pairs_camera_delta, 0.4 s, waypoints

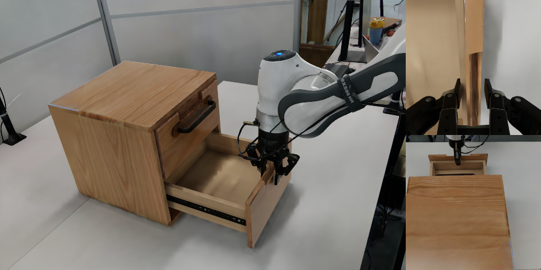R 179 114 980, 4 83 55, 87 24 -43, 34. Camera 765, -9 -84 -53

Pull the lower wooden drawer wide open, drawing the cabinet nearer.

position x=+1 y=+1 z=+0 rotation rx=+0.0 ry=+0.0 rz=+0.1 grip=-1
